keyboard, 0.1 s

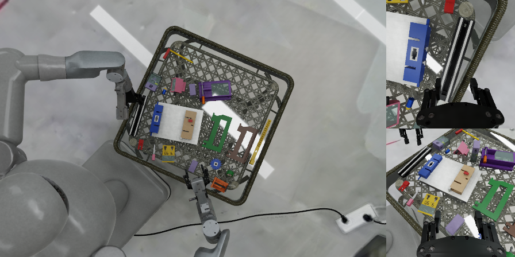R 6 1311 -34, -23 54 81, 96 -1 28, 56. L -250 1401 242, 10 93 -36, -99 10 -1, 49. Camera 1491, 0 99 10, 100 0 0

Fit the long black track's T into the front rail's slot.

R> d1 r1 s3 i1 x1 L> d1 f2 s1 i1 e1
